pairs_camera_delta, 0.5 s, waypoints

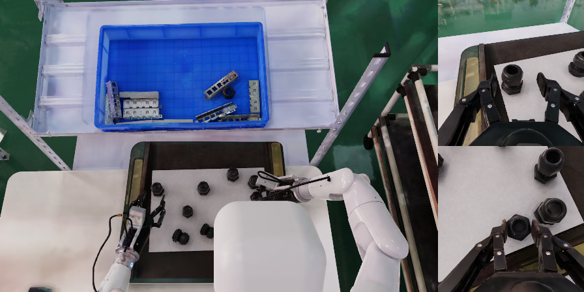R 136 174 1396, -50 19 85, 34 -86 39, 35. L -224 170 1382, 22 -69 69, 97 22 -10, 61. Camera 1441, 0 -41 -91

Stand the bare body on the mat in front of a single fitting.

R: position x=-2 y=+2 z=+2 rotation rx=-0.1 ry=-0.1 rz=+0.1 grip=-35 | L: position x=+0 y=+1 z=+3 rotation rx=+0.3 ry=+0.0 rz=-0.3 grip=+1
